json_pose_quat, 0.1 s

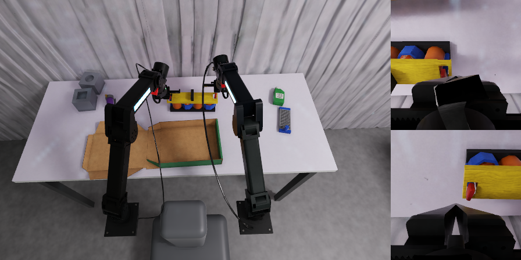R 570 -162 129, 39 -2 -92, 2 100 -1, 0. L 538 115 127, 39 -2 -92, 3 100 -1, 0. Camera -159 -43 1004, 50 1 -87, -1 -100 -2
{"right": {"position": [0.570, -0.162, 0.129], "rotation": [0.199, 0.008, 0.980, -0.006], "gripper": 0.000}, "left": {"position": [0.538, 0.115, 0.127], "rotation": [0.198, 0.016, 0.980, -0.009], "gripper": 0.000}}

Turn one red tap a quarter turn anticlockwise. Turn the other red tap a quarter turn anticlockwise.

{"right": {"position": [0.575, -0.165, 0.131], "rotation": [0.210, 0.015, 0.978, -0.002]}, "left": {"position": [0.543, 0.116, 0.132], "rotation": [0.209, 0.013, 0.978, -0.004]}}
